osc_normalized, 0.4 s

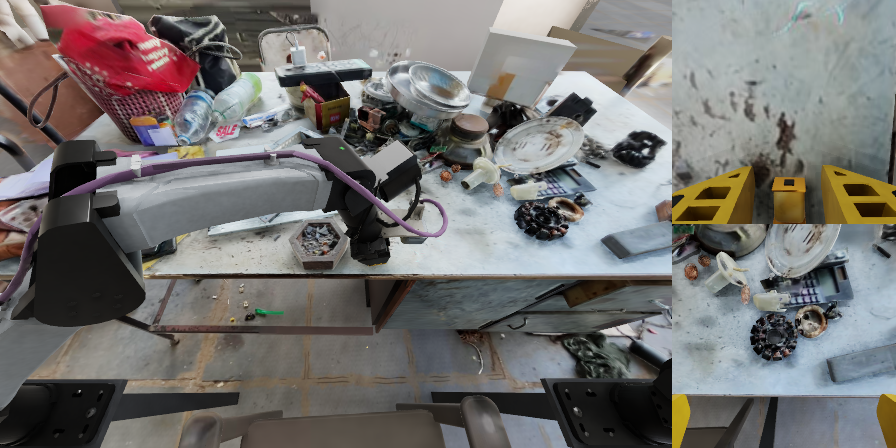R 280 -478 312, 51 0 -86, 1 -100 0, 93. L 264 -86 14, 6 -34 -94, -100 -3 -6, 31. Camera 23 -3 440, 58 0 -82, 0 -100 0

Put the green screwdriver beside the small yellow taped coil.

[0.000, 0.000, 0.000, 0.000, 0.000, 0.000, -1.00, -0.003, 0.097, 0.319, 0.017, 0.009, -0.001, 0.33]
